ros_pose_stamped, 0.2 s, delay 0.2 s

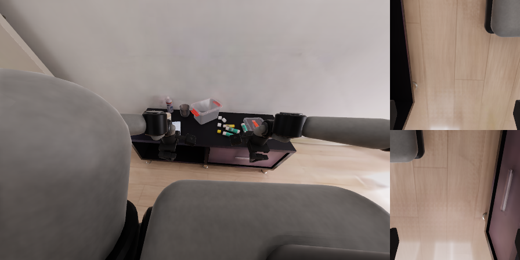R 352 -184 187, 2 -1 -100, 100 -2 2, 90. L 347 176 181, 1 0 -100, -100 1 -1, 89. Base. Camera 61 60 623, 70 2 -72, 4 -100 0
right_pose: {position: {x: 0.3520, y: -0.1841, z: 0.1869}, orientation: {x: 0.713, y: 0.701, z: 0.006, w: 0.010}}
right_gripper: {position: 0.0896}
left_pose: {position: {x: 0.3467, y: 0.1763, z: 0.1807}, orientation: {x: -0.703, y: 0.711, z: -0.004, w: 0.002}}
left_gripper: {position: 0.0892}
base: {forward: 0.0000, left: 0.0000, turn_left: 0.000}

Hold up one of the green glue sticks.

right_gripper: {position: 0.0894}
left_gripper: {position: 0.0889}
base: {forward: 0.0201, left: 0.0003, turn_left: -0.008}
